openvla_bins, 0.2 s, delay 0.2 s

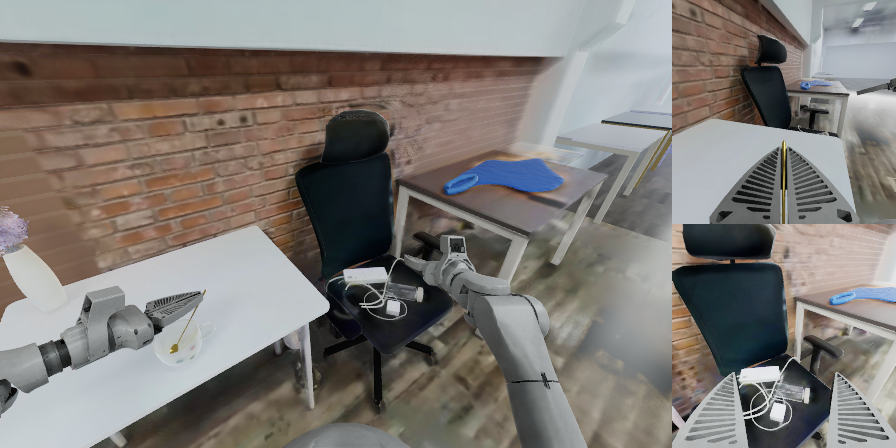R 276 104 818, 2 -10 100, 100 1 -2, 119. L -347 183 674, 57 -19 80, 81 30 -51, 4. Base. Camera 637, 0 -86 -51

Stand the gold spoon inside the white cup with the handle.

128 128 128 128 128 128 253 127 132 129 127 128 128 0 128 128 128
